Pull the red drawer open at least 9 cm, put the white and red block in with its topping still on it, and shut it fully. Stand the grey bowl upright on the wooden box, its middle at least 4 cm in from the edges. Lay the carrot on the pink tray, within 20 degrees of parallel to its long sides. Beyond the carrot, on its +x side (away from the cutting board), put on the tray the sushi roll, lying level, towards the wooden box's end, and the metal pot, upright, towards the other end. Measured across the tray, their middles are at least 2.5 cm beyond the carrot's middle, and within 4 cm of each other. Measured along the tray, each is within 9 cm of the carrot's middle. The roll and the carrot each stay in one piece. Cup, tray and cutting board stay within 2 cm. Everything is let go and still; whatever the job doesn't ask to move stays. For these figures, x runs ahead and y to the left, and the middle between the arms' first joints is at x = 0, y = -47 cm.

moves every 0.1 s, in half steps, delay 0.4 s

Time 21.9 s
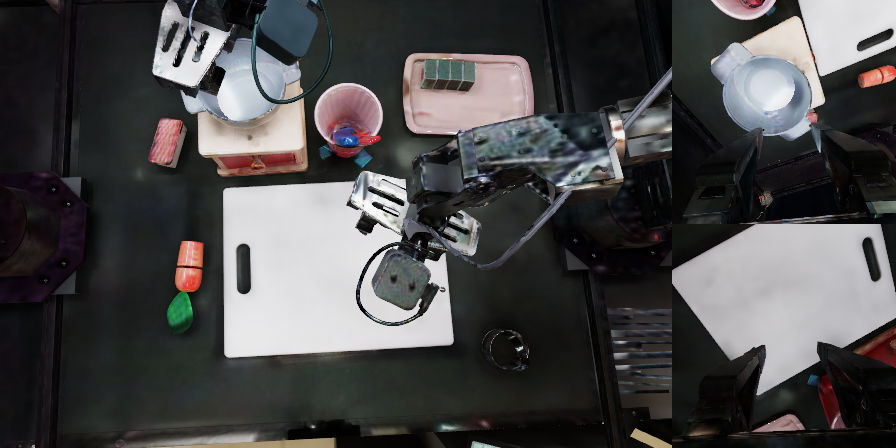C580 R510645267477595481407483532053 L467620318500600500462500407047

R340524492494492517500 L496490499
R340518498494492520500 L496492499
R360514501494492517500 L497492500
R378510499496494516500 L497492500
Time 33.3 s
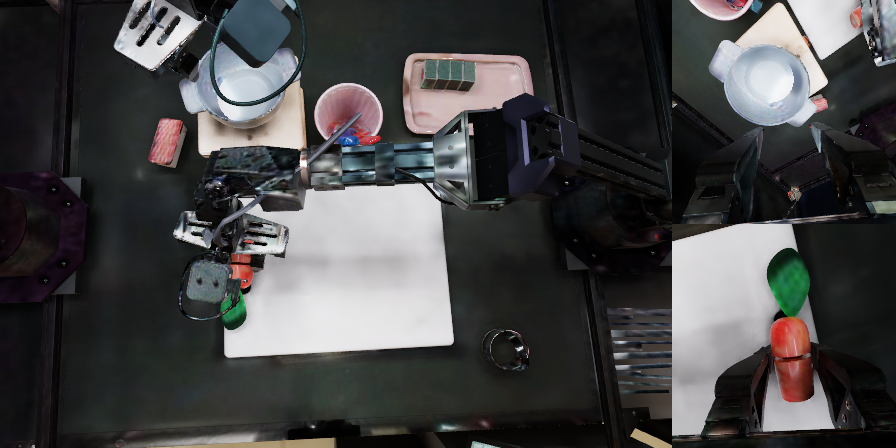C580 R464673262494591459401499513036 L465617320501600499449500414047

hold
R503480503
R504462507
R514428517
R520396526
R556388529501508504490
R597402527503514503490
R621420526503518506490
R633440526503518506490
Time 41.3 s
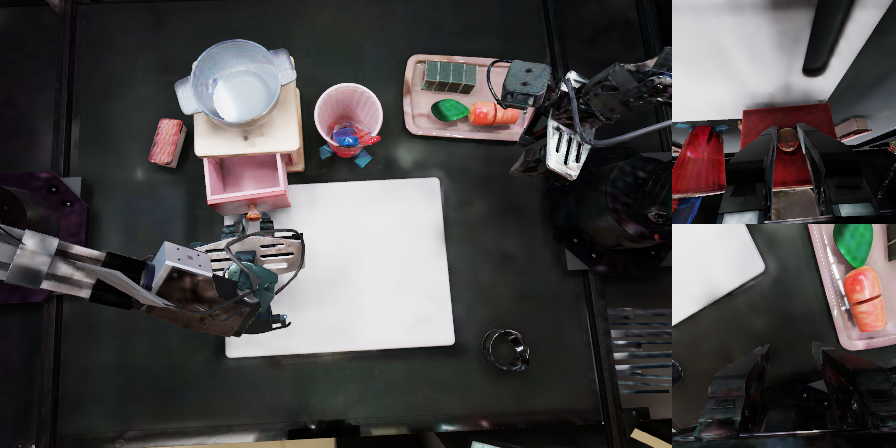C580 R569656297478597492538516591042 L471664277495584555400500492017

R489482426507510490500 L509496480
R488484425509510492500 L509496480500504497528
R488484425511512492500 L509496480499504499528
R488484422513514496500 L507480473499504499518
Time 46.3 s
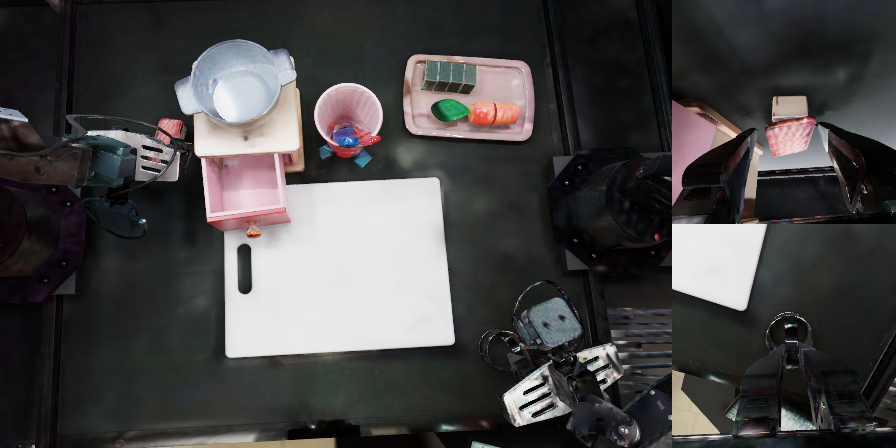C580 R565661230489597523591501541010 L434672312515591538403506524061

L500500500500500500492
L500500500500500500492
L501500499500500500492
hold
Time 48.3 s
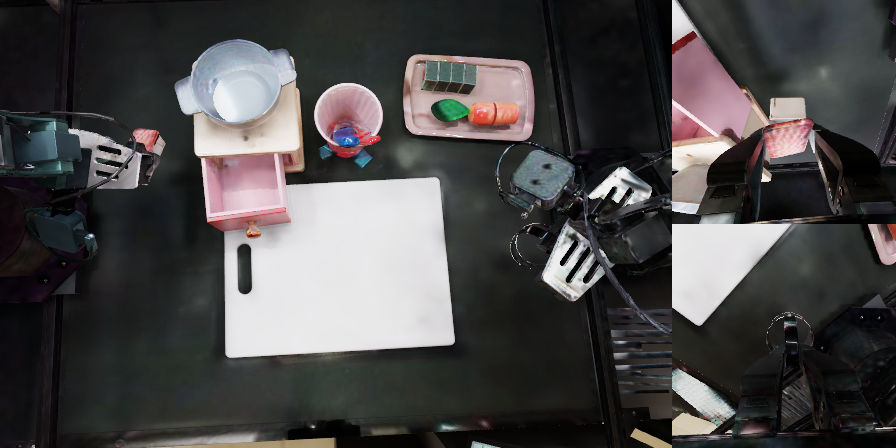C580 R570638275498600506558496582009 L434647296519597517404515523036

R503492649497486520491 L579452458467492507490
R498508648504466524491 L588462464466486511490
R496522650510450527491 L594466469466480514490
R496534630514442526491 L593480484465472515490
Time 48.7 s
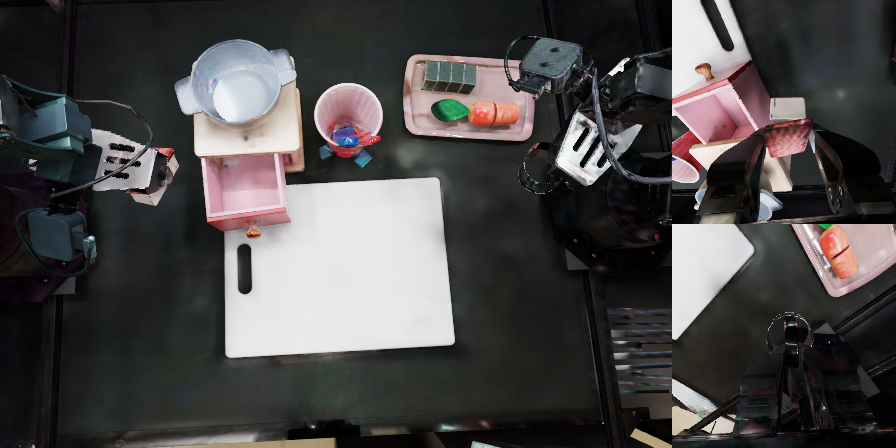C580 R573636302495600500556503583009 L444639287517598496403517518036

R495542612517444523491 L593490498466466517490
R491534579514458517491 L576496512474468514490
R491526557510474513491 L559498514482474510490
R490512532506490509491 L538492510489484503490
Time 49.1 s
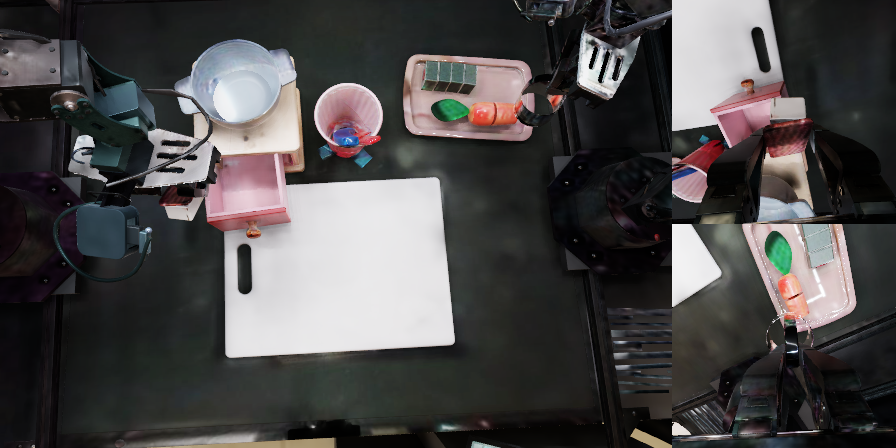C580 R575641327483599500528505596009 L458635281508597477401509505036

R491502517503498506491 L521488507494492497490
R491496508 L513486504499496496490
R493496507 L511484506
R494496506 L511484506500498494490
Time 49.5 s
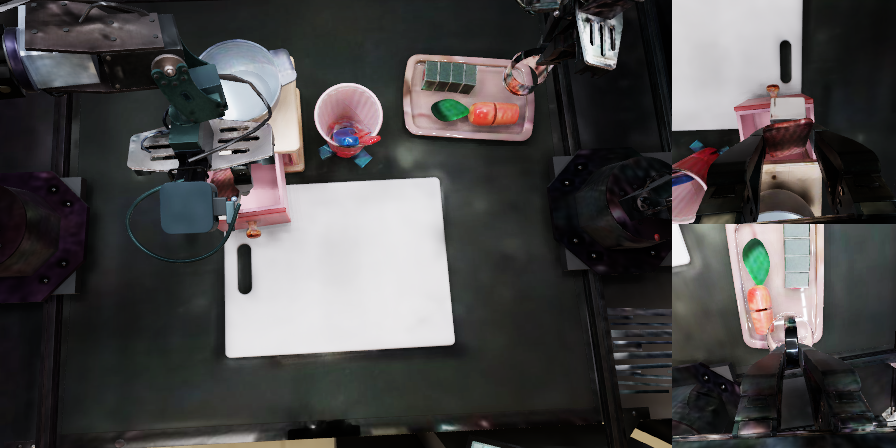C580 R575647338477597502506500600009 L468637282503594466401499489036

R493496504 L511484506
R494494506 L508488503
R496496504 L506492503
R497496506 L503494503
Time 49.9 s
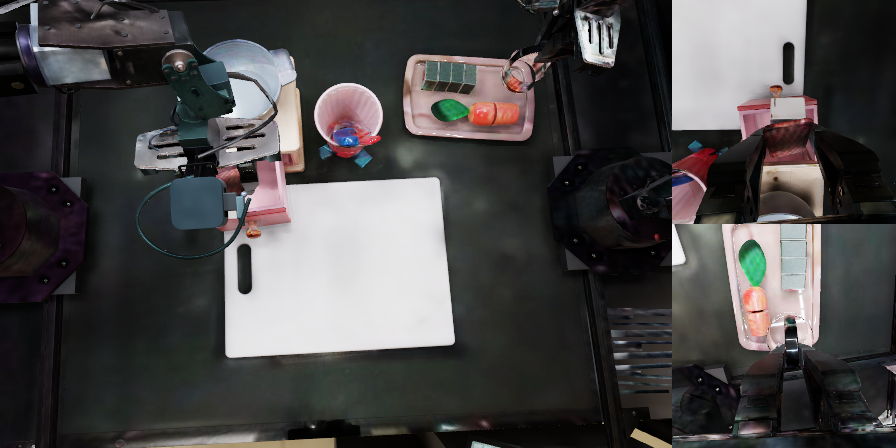C580 R575647338476597502505499600009 L469637283503594465401499488036

R499496504 L500494500
hold
hold
hold
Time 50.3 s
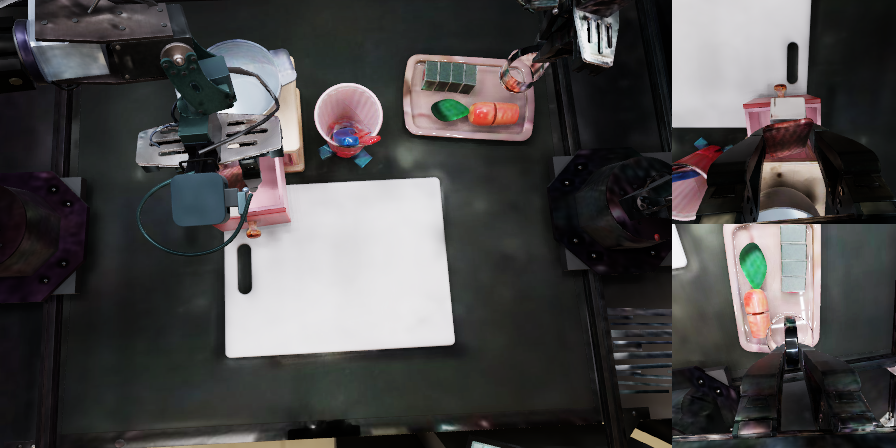C580 R574647338475597502506500600009 L470636283505594465401501488036

R497518503 L501514504
R493538501 L501528510
R493558496 L497544514
R493568493 L491558514
R494560491 L491564514
R494552489 L491564514
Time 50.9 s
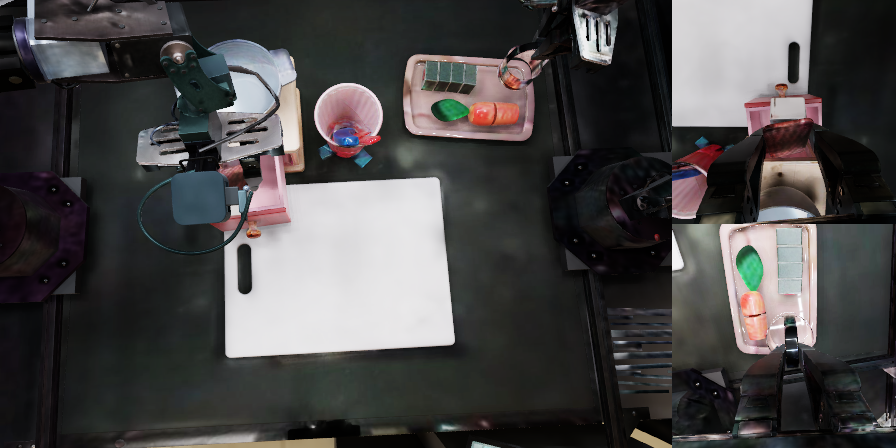C580 R574648340474597504506498600009 L471636284507594466401503487036

R496534487 L489562517503500506490
R497520486 L487560524507500507490
R500512486 L486562523528502509490
R501510484496496499491 L486564517548502512490
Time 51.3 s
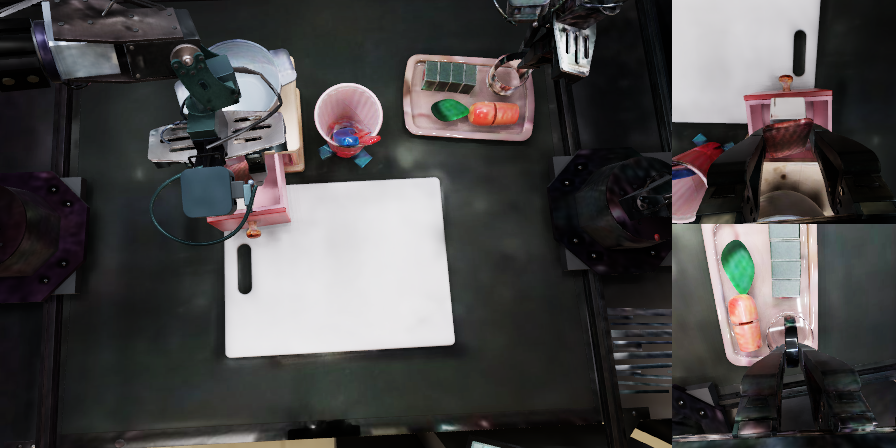C580 R573657341474597504507498600009 L471644287508594466401503487036

R501510484496496499491 L489566506551504512490
R501510484 L492564494547508510490
R500508489497498497531 L489562497537506509490
R499504493499498499531 L489558497528506509490
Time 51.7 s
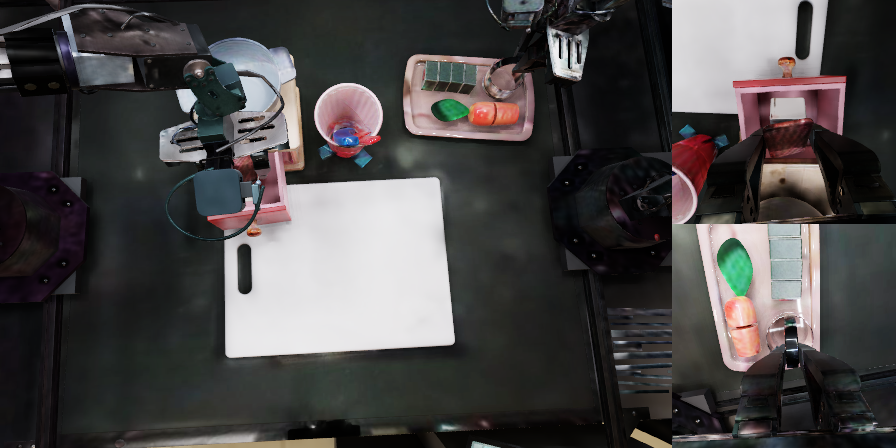C580 R572659341474597504507498600009 L470651292507597476401503485036

R504484496499498499523 L489542497517504509490
R509464497500500500505 L489528497508504506490
R516428499 L487518499503504506490
R521402499504502504500 L486518497503504506490
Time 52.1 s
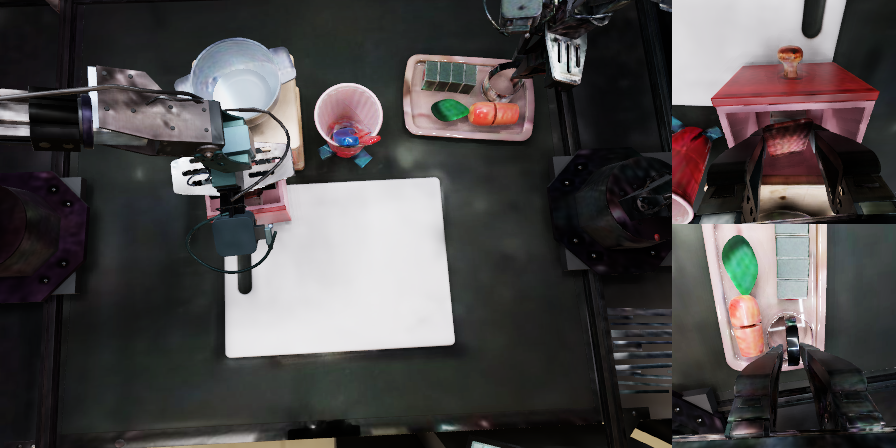C580 R572660339475597502505499600034 L470660292503600504401503486036

R534398489504502510522 L486516497503504506514
R538402482504504516522 L489516497501504504510
R533426482503504514513 L492490494501500504506
R523444486503504511500 L494466494504496504500
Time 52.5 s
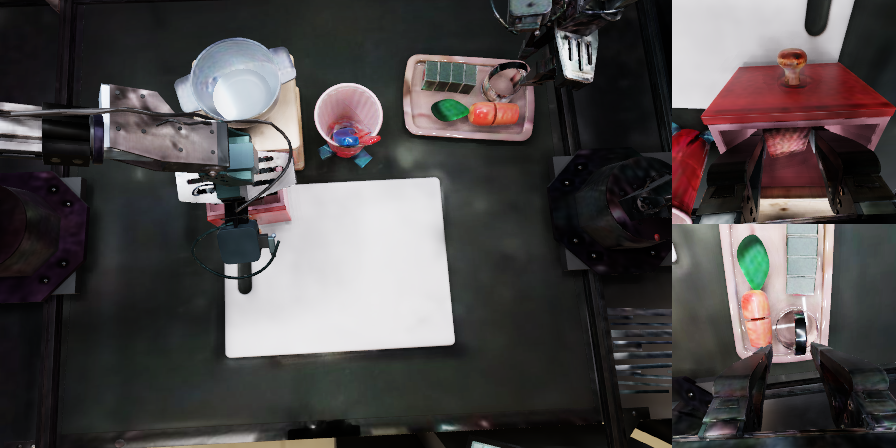C580 R574651336475597500504500600038 L470662292502600507401503486036

R510468496503502509500 L500422492506492503500
R504480504 L506384489507490501500
R500488508 L513394445510500499462
R500490508 L516422400513510499462
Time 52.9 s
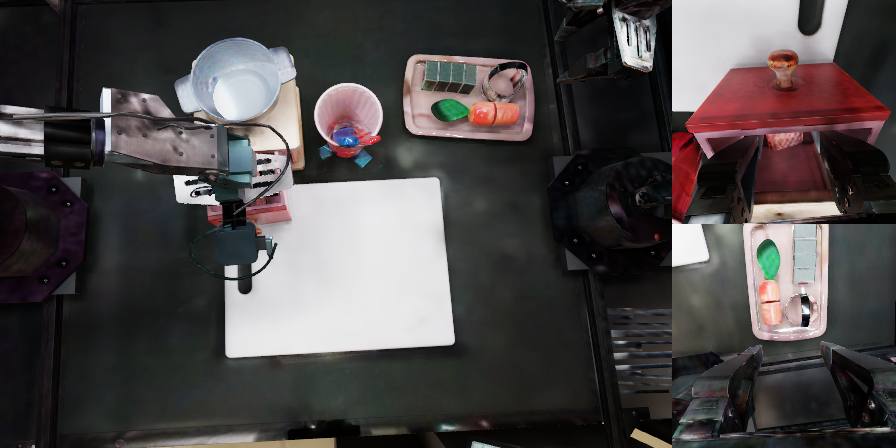C580 R580640332469595501505501600060 L468663292499600508401500486046

R500492508 L521470364514520497475
R500490508 L519502354513524496494
R501492507 L516562403513512496500
R500496506 L513604445513498496500
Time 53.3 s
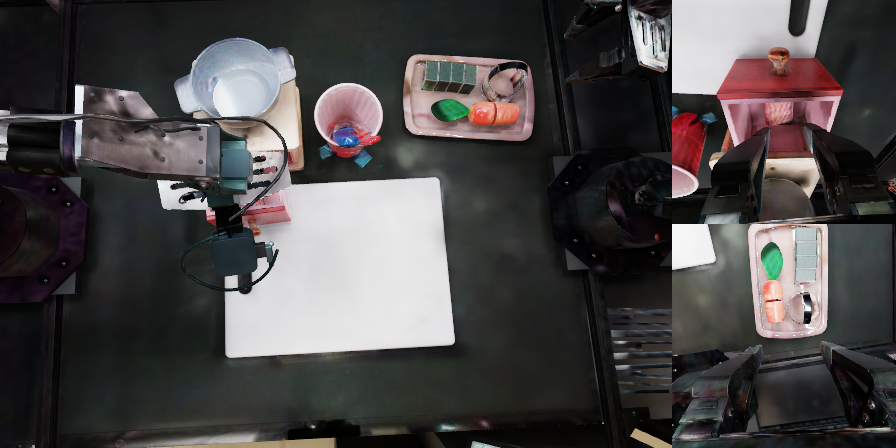C580 R581637331467594501505500600060 L469648284495599514401497484013

L506600506510492499500
L500576540506494500500
L501536569
L498516589
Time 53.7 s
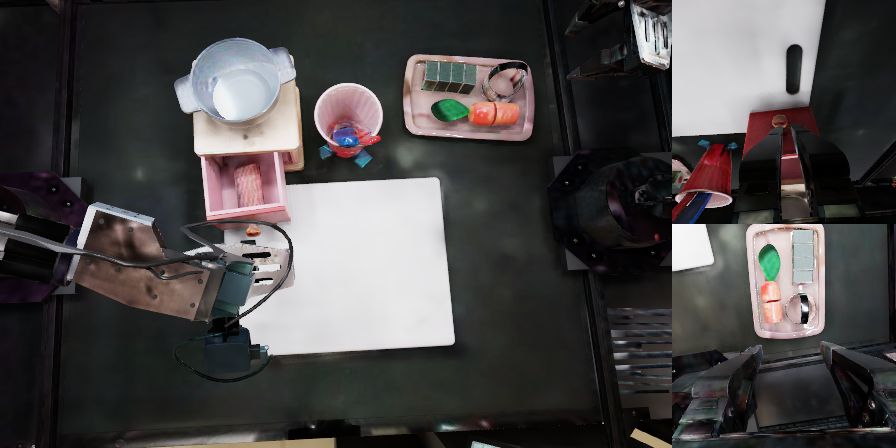C580 R581636332466594502506500600060 L471653264498598520400500492004

L497504596501496501500
L498496598
L498492595
L500490593501496496500
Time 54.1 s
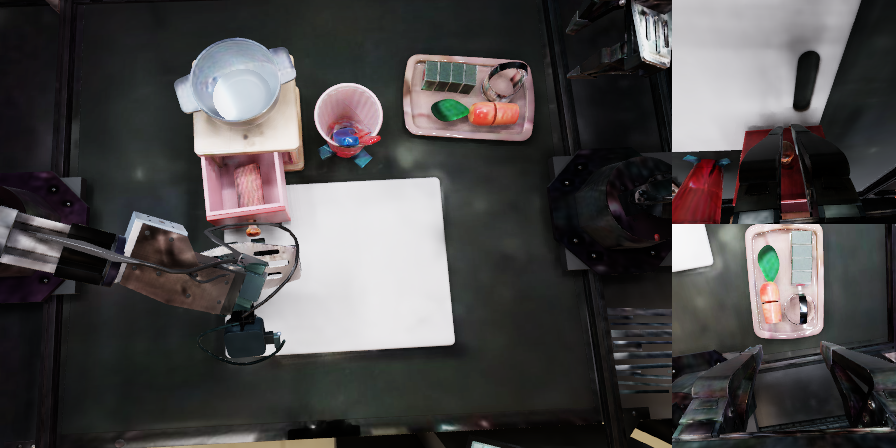C580 R581636332466594503506499600060 L471665270498597523401501489004

L500490576
L500490562
L500490548500502497500
L500490542
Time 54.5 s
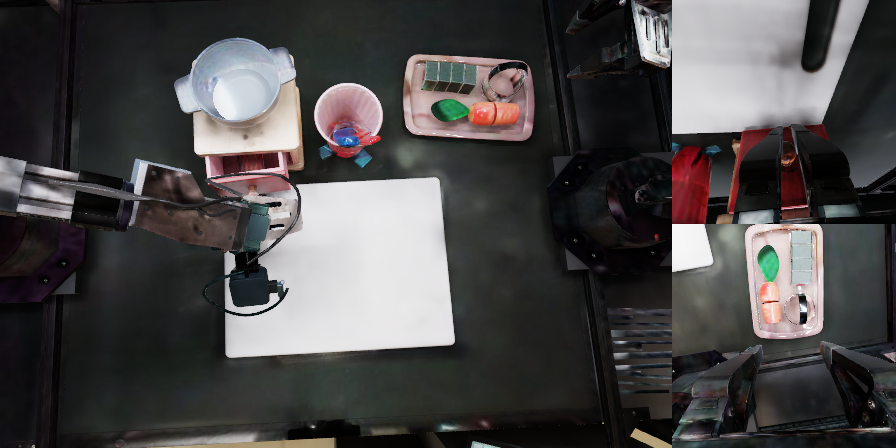C580 R581636332466594503506499600060 L471666287496597523401499487004

L497490531
L500490520
L500490511
L500488511
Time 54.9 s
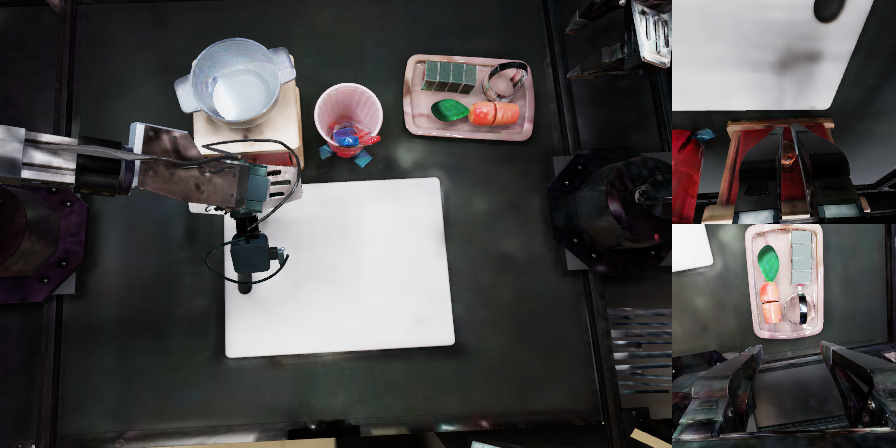C580 R581636332466594503506499600060 L471666295497597523401500487004

L500476497
L500464480
L497442455
L498422432500498497500
L486406443479500493540
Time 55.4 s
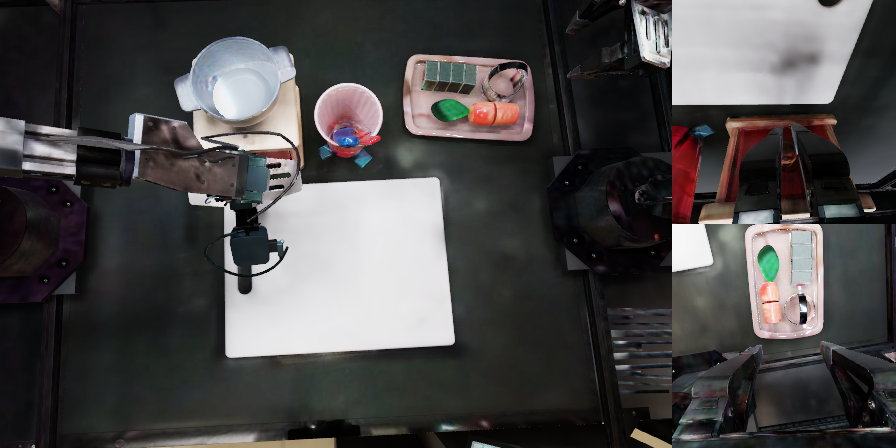C580 R581636332466594503506499600060 L470666297497597523401500488004

L470404464458504491540
L472420494459500490540
L475442506468496493525
L487470499482498496513
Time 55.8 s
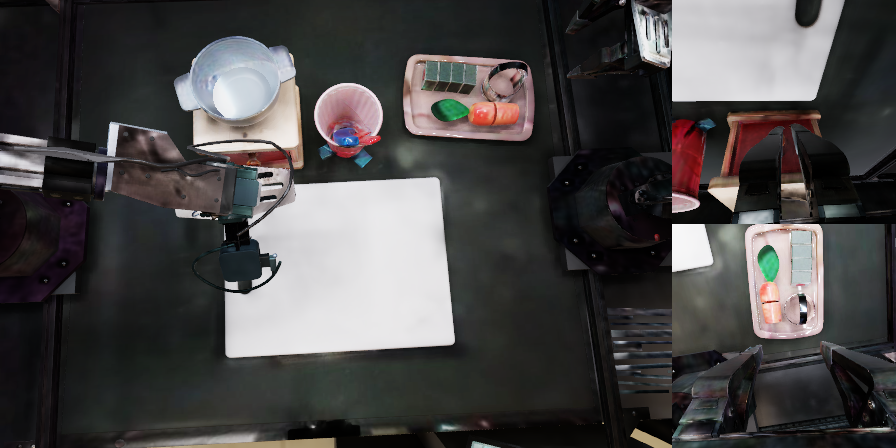C580 R581636332466594503506499600060 L468655287496598520401499488017

L496486496492498497500
L501496496
L501498496
L500498497
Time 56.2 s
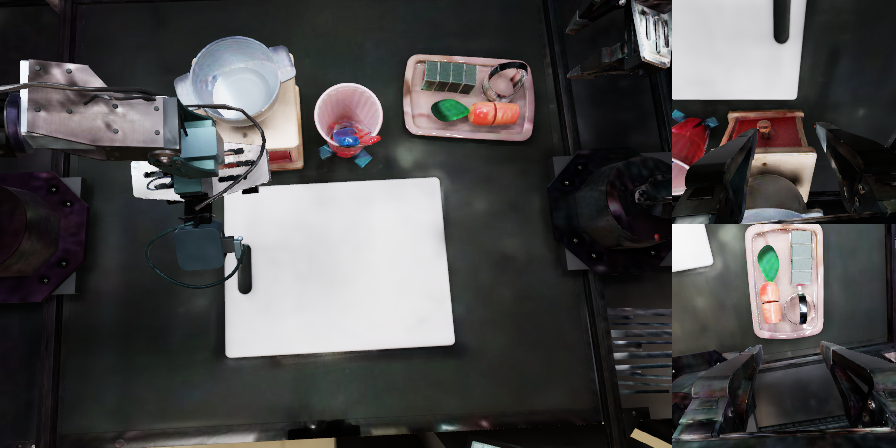C580 R581636332466594503506499600060 L464645288501600501401501488059

L500498497
hold
hold
hold
hold
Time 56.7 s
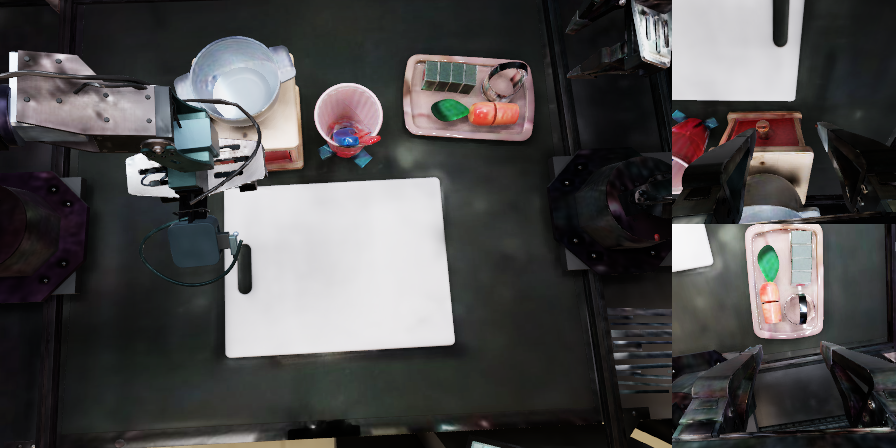C580 R581636332466594503506499600060 L463644287501600499401501487061

hold
hold
hold
hold
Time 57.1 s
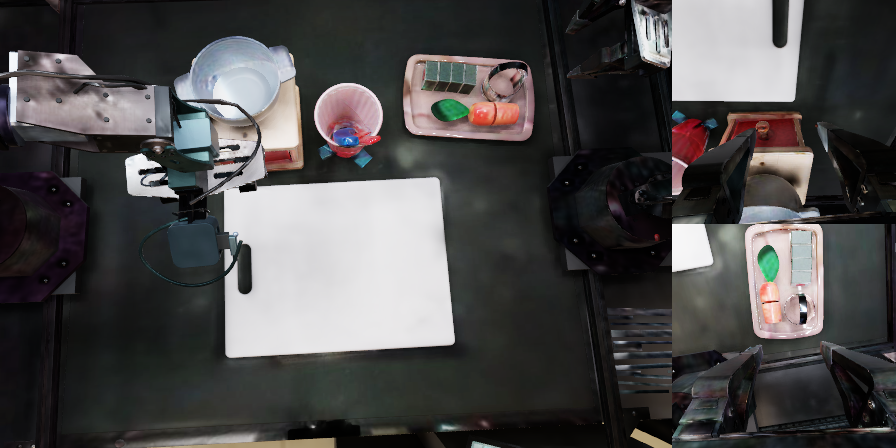C580 R581636332466594503506499600060 L463644287501600499401501487061

hold
hold
hold
hold
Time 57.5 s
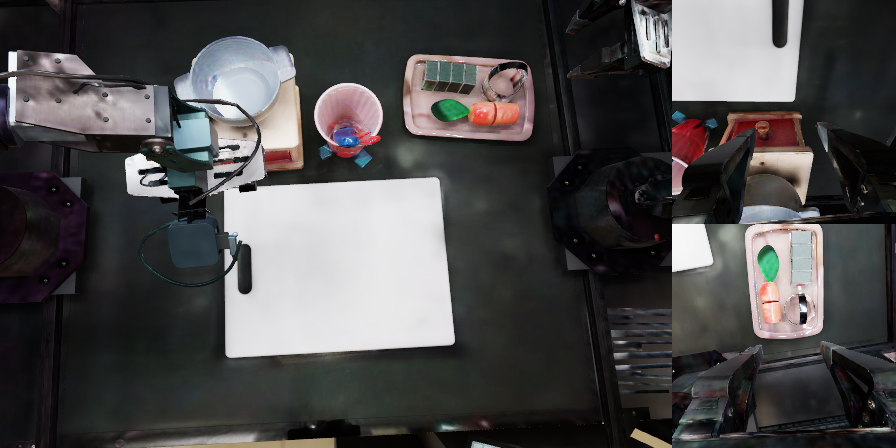C580 R581636332466594503506499600060 L463644287501600499401501488061

hold
hold
hold
hold
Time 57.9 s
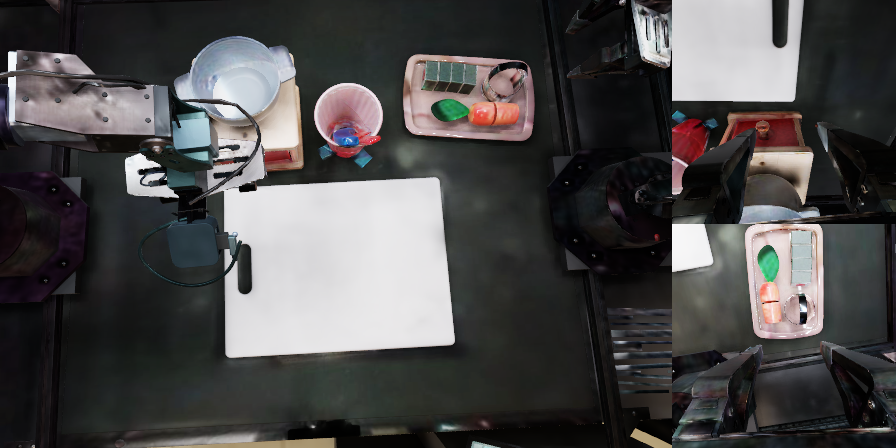C580 R581636332466594503506499600060 L463644287501600499401501488061

done
